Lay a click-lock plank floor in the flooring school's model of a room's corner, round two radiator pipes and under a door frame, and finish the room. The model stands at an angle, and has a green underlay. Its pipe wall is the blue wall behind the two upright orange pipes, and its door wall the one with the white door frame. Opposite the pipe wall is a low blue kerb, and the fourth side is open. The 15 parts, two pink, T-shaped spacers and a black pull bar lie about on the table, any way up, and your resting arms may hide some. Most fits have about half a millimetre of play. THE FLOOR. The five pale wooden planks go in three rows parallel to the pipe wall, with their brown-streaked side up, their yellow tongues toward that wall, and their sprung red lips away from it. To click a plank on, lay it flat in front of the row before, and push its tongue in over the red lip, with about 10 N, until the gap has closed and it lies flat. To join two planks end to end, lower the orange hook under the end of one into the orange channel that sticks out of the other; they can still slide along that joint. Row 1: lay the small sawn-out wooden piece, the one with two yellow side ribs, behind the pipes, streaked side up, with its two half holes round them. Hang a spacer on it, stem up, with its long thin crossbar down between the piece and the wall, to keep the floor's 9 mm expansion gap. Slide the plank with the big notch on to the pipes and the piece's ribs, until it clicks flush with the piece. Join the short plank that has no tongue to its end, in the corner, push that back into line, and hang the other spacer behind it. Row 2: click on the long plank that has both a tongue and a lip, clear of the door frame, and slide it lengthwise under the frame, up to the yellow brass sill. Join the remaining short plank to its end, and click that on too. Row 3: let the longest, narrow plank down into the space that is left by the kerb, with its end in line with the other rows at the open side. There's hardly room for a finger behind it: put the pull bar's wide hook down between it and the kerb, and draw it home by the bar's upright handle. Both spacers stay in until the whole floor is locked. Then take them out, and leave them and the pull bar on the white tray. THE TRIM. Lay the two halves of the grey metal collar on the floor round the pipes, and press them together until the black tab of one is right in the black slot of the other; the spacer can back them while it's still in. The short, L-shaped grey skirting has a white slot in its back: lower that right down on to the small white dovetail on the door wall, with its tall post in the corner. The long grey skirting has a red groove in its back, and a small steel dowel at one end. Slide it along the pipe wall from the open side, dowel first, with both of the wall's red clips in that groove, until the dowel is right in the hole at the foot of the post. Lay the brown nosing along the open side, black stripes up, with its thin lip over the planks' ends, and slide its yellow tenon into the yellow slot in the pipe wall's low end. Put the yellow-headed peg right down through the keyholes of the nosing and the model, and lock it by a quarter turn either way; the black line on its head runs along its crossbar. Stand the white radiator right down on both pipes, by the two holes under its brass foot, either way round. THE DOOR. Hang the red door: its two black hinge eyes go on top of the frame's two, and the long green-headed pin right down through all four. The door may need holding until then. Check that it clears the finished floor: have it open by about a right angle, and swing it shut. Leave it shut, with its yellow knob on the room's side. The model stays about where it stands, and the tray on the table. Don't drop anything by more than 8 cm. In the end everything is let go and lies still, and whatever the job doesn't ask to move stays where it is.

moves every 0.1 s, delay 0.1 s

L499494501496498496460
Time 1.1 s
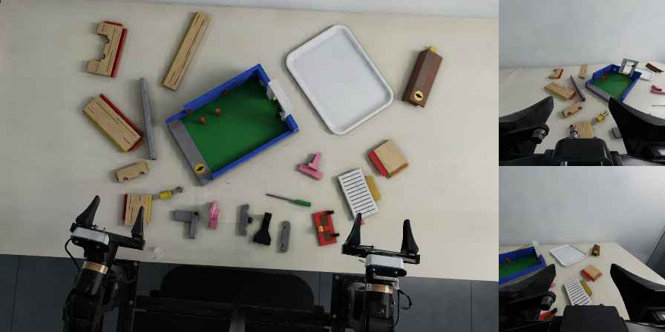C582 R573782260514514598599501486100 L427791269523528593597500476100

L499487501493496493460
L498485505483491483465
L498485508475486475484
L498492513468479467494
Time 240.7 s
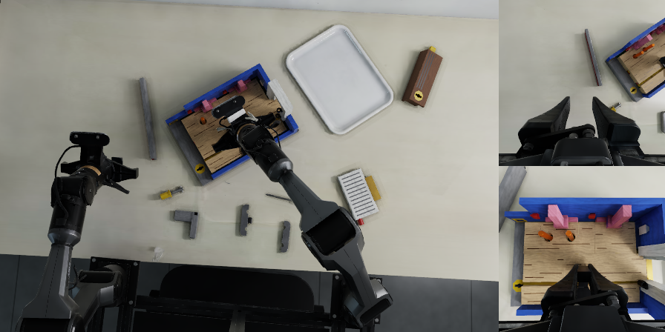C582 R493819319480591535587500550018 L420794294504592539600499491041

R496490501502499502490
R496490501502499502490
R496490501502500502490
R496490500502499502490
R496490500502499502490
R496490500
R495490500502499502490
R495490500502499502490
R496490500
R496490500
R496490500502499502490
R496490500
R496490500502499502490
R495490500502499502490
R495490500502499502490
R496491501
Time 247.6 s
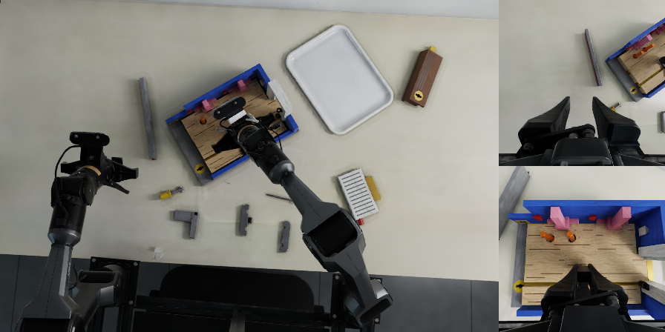C582 R492819320478590537587501550018 L420794294504592539600499491041

R493501513
R493500511
R495499509
R495499509503501502490
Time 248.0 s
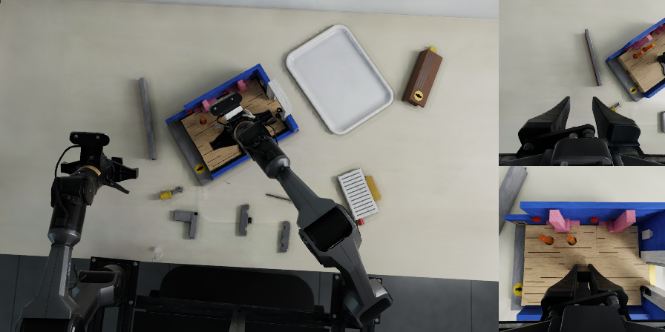C582 R491820321480592534586500550018 L420794294504592539600499491041

R495498509503501502490
R495498509503501502490
R495499508503500502490
R498498500504500502490
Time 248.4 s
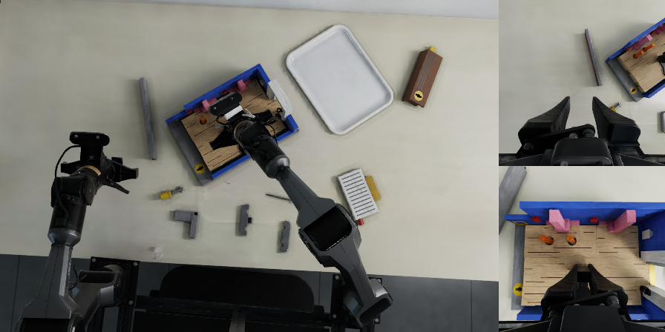C582 R491820321480592534586500550018 L420794294504592539600499491041

R502498492504500502490
R502498493503500502490
R503498495
R502499497
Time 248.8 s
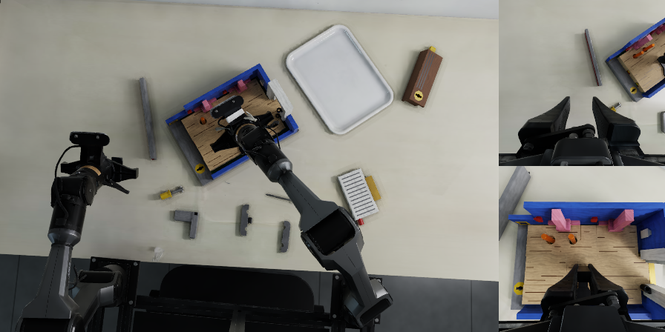C582 R492819320478590537586501551018 L420794294504592539600499491041

R502499498
R502499498
R502499498
R502499498
R502499498
R502499499
hold
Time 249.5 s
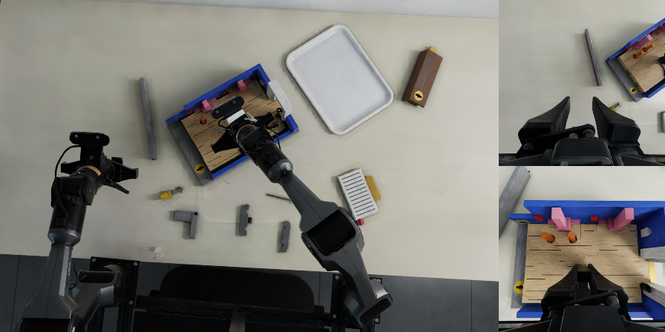C582 R492819320478590537586501550018 L420794294504592539600499491041

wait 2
R501491500
R501484500
R502474501
R502465504501501501490
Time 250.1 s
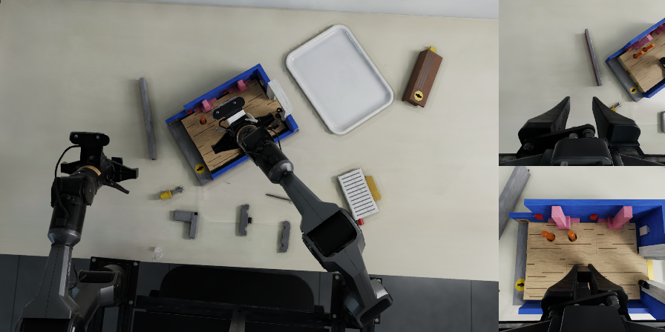C582 R492817319478591536586501550018 L420794294504592539600499491041

R512455511502505501490
R522449519503510502490
R540446529503516503490
R553446535503520504490
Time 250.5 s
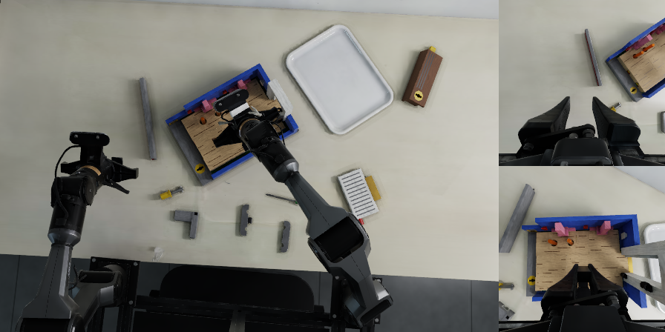C582 R497804323480590539590502543018 L420794294504592539600499491041

R564451536503523504490
R568455535503524503490
R572464532502526503490
R575470530501527502490
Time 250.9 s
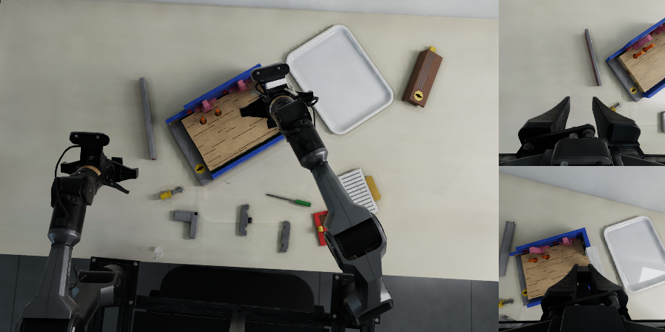C582 R518790334488589545598504517018 L420794294504592539600499491041

R577482528500527502490
R578493528499527501490
R573518527495526501490
R568537525492524500490
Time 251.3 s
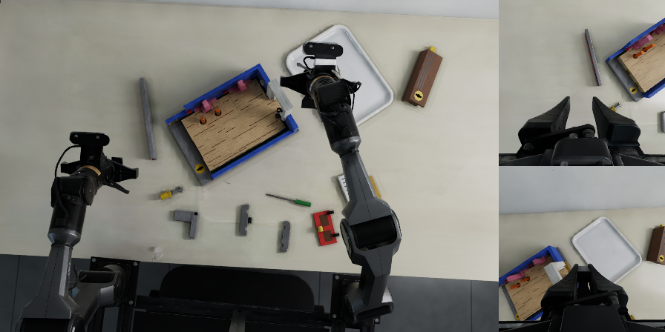C582 R543786343500589546599507486018 L420794294504592539600499491041

R553553521491519499490
R540561517490514499490
R525557512491509499490
R516551509493505499490
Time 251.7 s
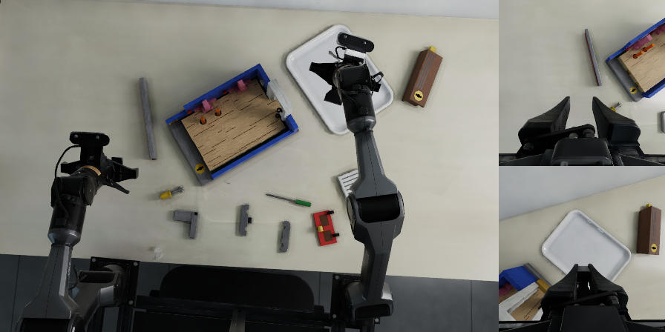C582 R558806348508594534594503467018 L420794294504592539600499491041

R509541507495503499490
R507533507498502499490
R506525508
R505521507
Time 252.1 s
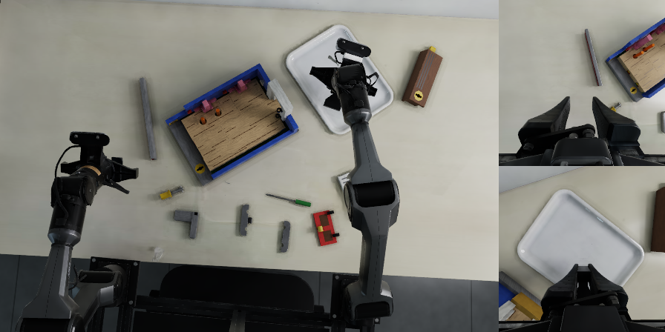C582 R559818349510596528594501465018 L420794294504592539600499491041

R505520505
R504520503
R504517503
R504514502
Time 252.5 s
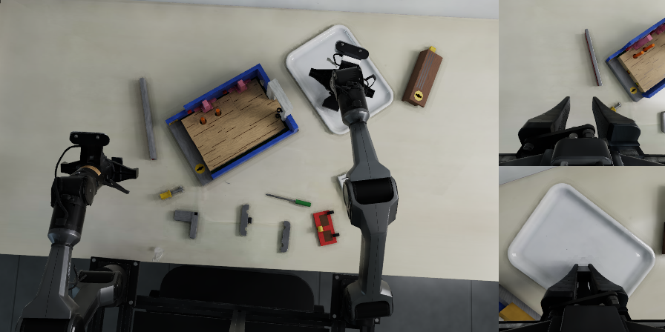C582 R559825349510595529594501465018 L420794294504592539600499491041

R504509502
R504505502
R504503502
R504503502
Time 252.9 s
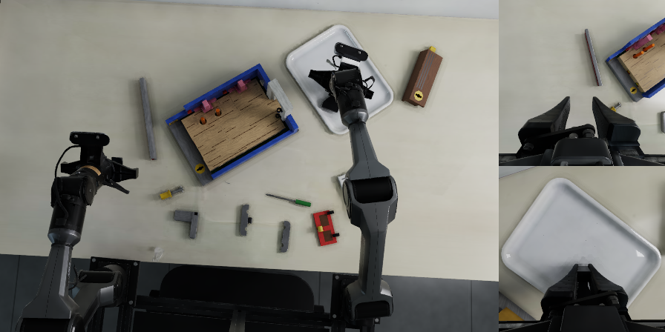C582 R559826349510595529594501465018 L420794294504592539600499491041

R504503502
R503502501
R502500501
R501498502
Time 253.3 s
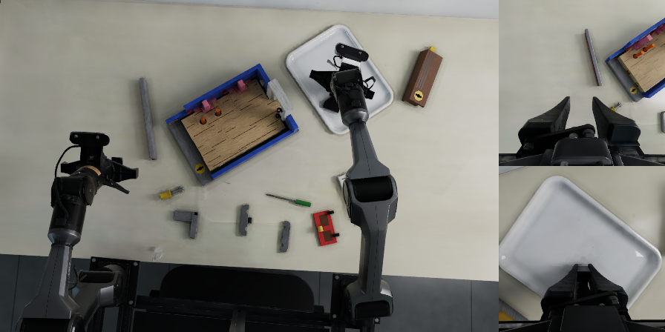C582 R560827350510595529594500465018 L420794294504592539600499491041

R500498501
R500499501
R501499501
R500498501
R501498501
R501499501
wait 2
R500499501500500500517 L509494502500504500540
R500500501500500500517 L518488505500508499540
R500500500500500500513 L540486508500519499540
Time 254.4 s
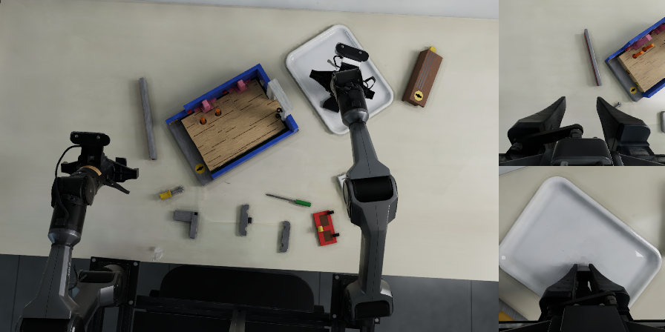C582 R560827350510595529594500465026 L421794294505592539599499490066

L559488510500528498522
R498491499 L577497505500534497508
R496482497500499500500 L585503500499537496500
R496471495 L588507493500537495500
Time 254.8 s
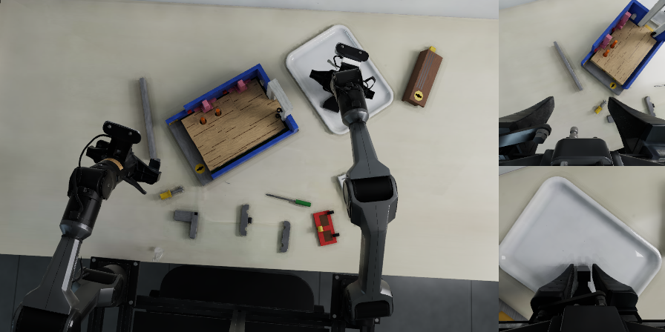C582 R560827349510595528594500465034 L443791296520592535589498454097

R496462494 L589508490501537495500
R503450487501498501500 L587510483502536495500
R509443479501496501500 L586512478502535495500
R515439464501494501500 L583514470502533494500
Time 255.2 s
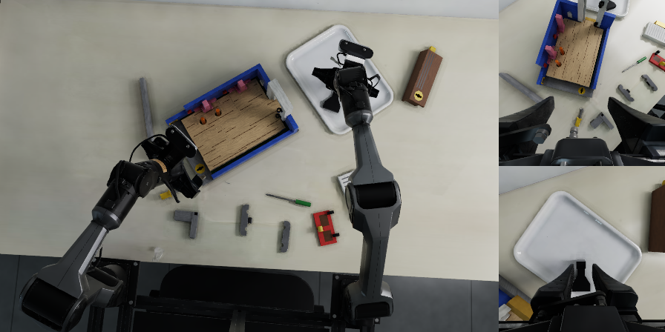C582 R561813347510595530594501466034 L471795290537590523562495421097

R521440453500493500500 L580515465502533494500
R522447442500492500500 L576518459502531495500
R521453436500491500500 L573520455503530495500
R518464429501490501500 L567523450503529495500
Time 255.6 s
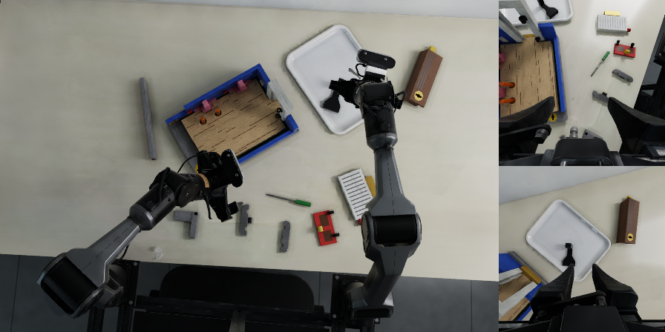C582 R569793330509594532596500473034 L496802276547588509528495404097

R516472427502490501500 L562525447503528495500
R513484425503490500500 L553526450502524496500
R510493425504490500500 L545526453502520496500
R505504433504491500500 L535524463502515497500
